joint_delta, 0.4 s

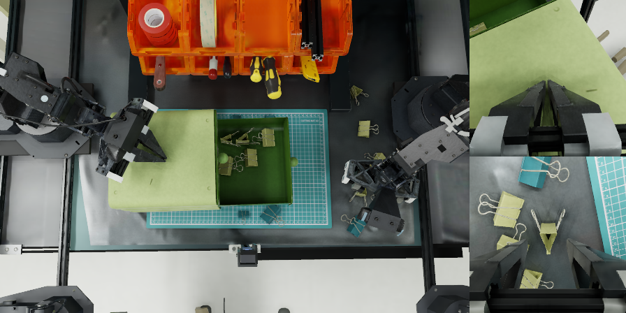R joints 41 -13 50 8 43 -37, -187 -282 69, -17 6 -98, 30 95 0, 41. L joints -24 -33 43 0 32 -1, -138 164 237, -31 -68 -67, -91 41 0, 0. Camera -275 24 1008, 18 0 -98, -1 -100 0

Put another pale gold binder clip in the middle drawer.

R499508503507501492501 L500505506501509496500
